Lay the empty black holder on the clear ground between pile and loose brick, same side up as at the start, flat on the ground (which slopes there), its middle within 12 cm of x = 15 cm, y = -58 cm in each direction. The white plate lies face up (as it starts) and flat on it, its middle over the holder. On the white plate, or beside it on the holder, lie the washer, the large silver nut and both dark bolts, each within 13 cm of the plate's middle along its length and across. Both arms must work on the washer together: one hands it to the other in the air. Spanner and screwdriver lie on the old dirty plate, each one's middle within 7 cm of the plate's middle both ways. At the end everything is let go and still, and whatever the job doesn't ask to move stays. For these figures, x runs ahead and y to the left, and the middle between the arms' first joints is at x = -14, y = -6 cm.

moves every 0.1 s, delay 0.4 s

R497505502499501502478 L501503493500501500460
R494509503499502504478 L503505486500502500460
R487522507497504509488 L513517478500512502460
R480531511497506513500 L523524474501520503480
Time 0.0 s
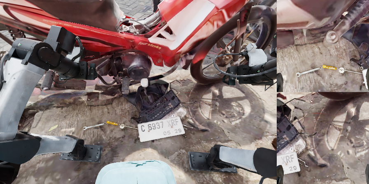C556 R595606334500588547600501498098 L436605345505589545600497495098

R472541515496509517500 L535536477502532506490
R467545519496511520500 L544543484503540507500
R464547521497513522500 L550548490504546507500
R464548522497514522500 L553549493506548506500
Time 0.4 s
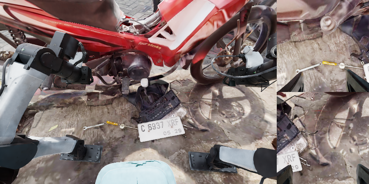C556 R594611334498590544600505495077 L438610340506591542599498489045

R464550522497515522500 L553547493508550504500
R463551523498515522500 L553546492510551502500
R463551522499515522500 L551546491512551501500
R462550522500515522500 L551547491513552500500
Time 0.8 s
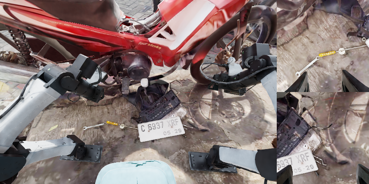C556 R585628337486592536597520485076 L449628330513594533587505451040

R461547522501516523500 L549547491515552499500
R460545522503517523500 L548547491517552498500
R460539521505517525500 L545543492520551497500
R461534521507516525500 L545539494522551495500
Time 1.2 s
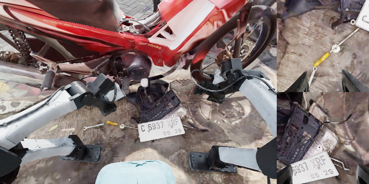C556 R575648339474591532588536470076 L462647324521594526551512415040

R465527522508514524500 L542531496526550493500
R468521522510512522500 L540525497529549491500
R473517521510509519500 L538515497532548490500
R476515519509507516500 L537508498534547489500
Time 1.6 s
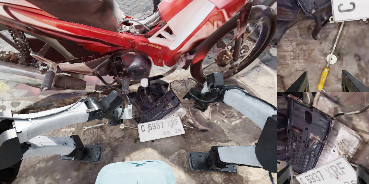C556 R565664341463587533576549457076 L470664318528593521509520402040

R481513518508505512500 L535502498536545488500
R484512515508503510500 L533500497538544487500
R488510512507501507500 L531500497536538487500
R490509509506500506500 L531498498533533487500
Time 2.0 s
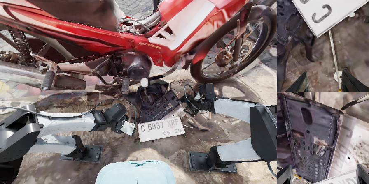C556 R556678342452577542558563448076 L476680313541588523459541418040

R491505508505499504500 L530496502527524486500
R492503505504499503500 L529494504522518486500
R493500503503499503500 L525494505517512487500
R494500501502499503500 L522494504513509488500
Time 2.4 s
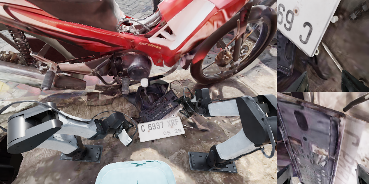C556 R553684345449573547551569448076 L480688310555579527435561455040

R495500500 L518492503509506489500
R495501499 L515492503507504490500
R495501498 L512490502505503492500
R496502497 L510491500503503493500
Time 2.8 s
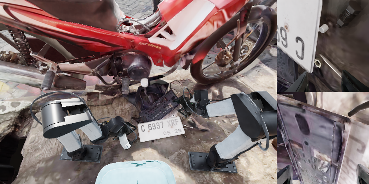C556 R552685347448570549549571450076 L483694310563572529431569477040

R495502497 L508491499502503495500
R495502497 L506493498501502496500
R496502497 L504495498501502497500
R496501497 L504496498501502497500
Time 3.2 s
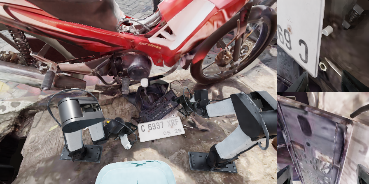C556 R552685347448569550549572450076 L485694311567568531434573482040

R495502497 L504496498501502497500
R496501497 L504496498500502498500
R496502497 L504497497
R496502497 L504497497
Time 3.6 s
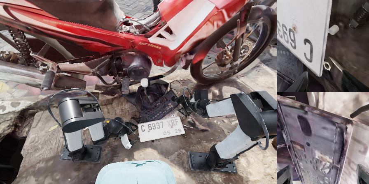C556 R552685347448569550549572450076 L486693311568566532436575483040

R496501497 L504497497500502498500
R496502497 L504496497500502498500
R496502497 L504496498500502498500
R496502497 L504496497500502498500
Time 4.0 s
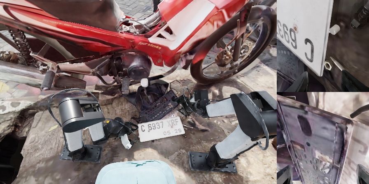C556 R552685347448569550549572451076 L486693311568566532436575483040

R496502497 L504496497500502498500
R496502497 L504496498500502498500
R496501498 L504496498500502498500
R497500499 L504496498500502498500
R498499500 L504496498500502498500
L504496498500502498500
L504496498
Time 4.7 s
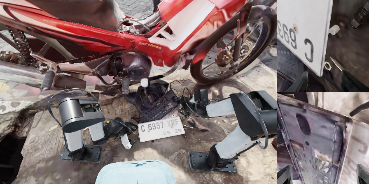C556 R551685347447569549548572450076 L486693311568566532436575483040

L503496499
L503497499
L503497499
L502497500
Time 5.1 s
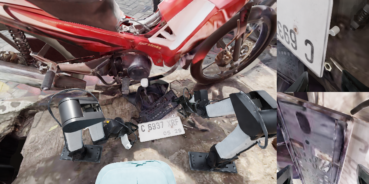C556 R551685347447569549548573451076 L486693311569566531436575483040

L502498500
L502497500
R498503501501499500500 L509498501502500496500
R496506502502499501500 L516499501503500494500
R493509505502498502500 L520501503503500493500
R491510509503498503500 L521500507503499493500
R490505514503499503500 L520498512503497493500
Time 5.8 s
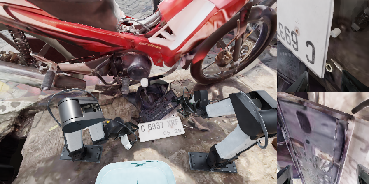C556 R551685347446569549548573451076 L487693311569565530436575484040

R489500518504500502500 L519499512502497493500
R492496518504501501500 L514501509502497494500
R495496516503501501500 L510501507501498495500
R499495514503502500500 L506496505501498496500
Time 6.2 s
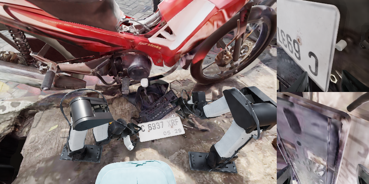C556 R549690346444568547548573452076 L491695310572563529438578487040

R500495513503502500500 L506490504501498496500
R501496511502502500500 L504484502501498495500
R501496510 L503476502502498493500
R501496509 L502470500502498490500
